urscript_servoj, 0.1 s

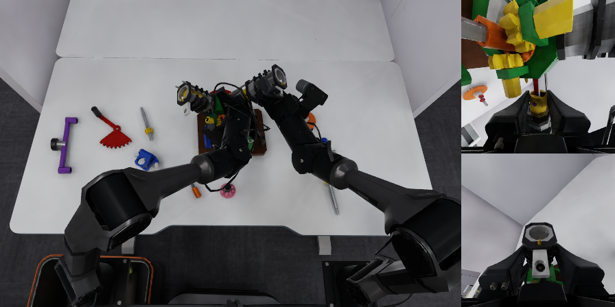R joints 33 96 -49 25 -32 26, 434 -99 232, 92 31 -24, 6 -70 -71, 54. L joints -51 120 -79 -83 -42 -70, 437 -33 178, 92 -13 -38, 37 60 71, 32. Camera -1 3 849, 39 -1 -92, 1 -100 2
servoj([0.5719, 1.6768, -0.8487, 0.4386, -0.5524, 0.4555]) # right
rq_move(117) # right
servoj([-0.8880, 2.0948, -1.3849, -1.4476, -0.7327, -1.2278]) # left
rq_move(174) # left

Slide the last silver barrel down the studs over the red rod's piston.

servoj([0.5859, 1.6929, -0.8501, 0.4538, -0.5606, 0.4455]) # right
rq_move(222) # right
rq_move(186) # left
